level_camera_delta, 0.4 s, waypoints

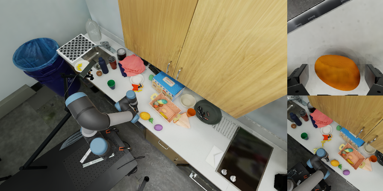R -77 1240 491, 8 100 -3, -39 6 92, 72. Camera 1272, 0 89 46, 100 0 0

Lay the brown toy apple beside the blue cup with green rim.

R499471501500500500501
